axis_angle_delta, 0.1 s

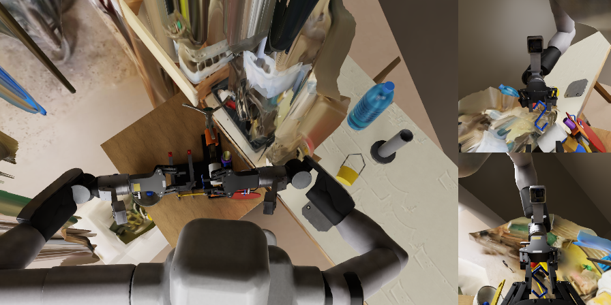R 257 60 254, -16 98 11, 74 4 68, 23. L 273 136 234, 16 -98 -14, -72 -2 -70, 33. Camera 46 10 1223, 30 -1 -95, 3 -100 1

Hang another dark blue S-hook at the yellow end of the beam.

right position: 0.4 0.9 0.1; rotation: 0.81 -0.53 0.27 1.7; gripper: 0.0
left position: 0.0 0.0 0.0; rotation: 0.58 0.33 0.74 0.1; gripper: 3.4
